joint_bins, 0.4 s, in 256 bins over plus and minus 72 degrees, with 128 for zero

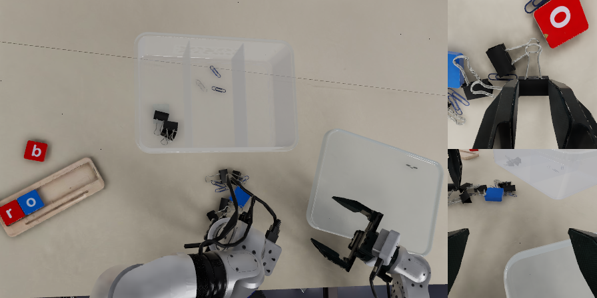R joints -1 -39 -11 -3 28 1 65, 242 -148 56, 51 84 -20, 85 -52 1, 82. L joints -96 44 -93 -23 -31 55 -40, 219 45 24, -4 -8 -100, -89 46 0, 24. Camera 293 208 700, 11 -25 -96, 0 -97 25

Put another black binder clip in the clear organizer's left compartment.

128 128 128 128 128 128 128 255 113 140 131 128 126 120 110 0
